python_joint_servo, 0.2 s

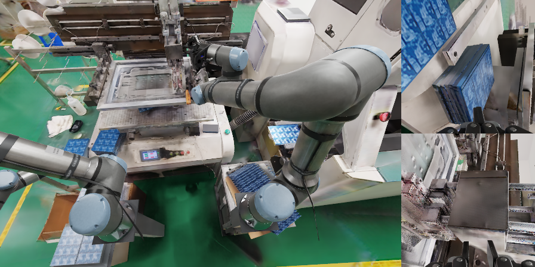R joints -62 -108 -108 20 103 -94, 676 -24 583, 72 64 -26, 19 18 97, 24. L joints -3 -128 -118 -71 41 55, 351 648 159, 74 -51 -44, 37 -25 90, 0. Camera -92 -32 998, 55 -6 -83, -7 -100 2
right.servo_j([-1.081, -1.885, -1.877, 0.351, 1.798, -1.646])
right.gripper.move(0.024)
left.servo_j([-0.045, -2.237, -2.066, -1.238, 0.711, 0.955])
left.gripper.move(0.000)

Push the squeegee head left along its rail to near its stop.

right.servo_j([-1.091, -1.876, -1.889, 0.353, 1.805, -1.647])
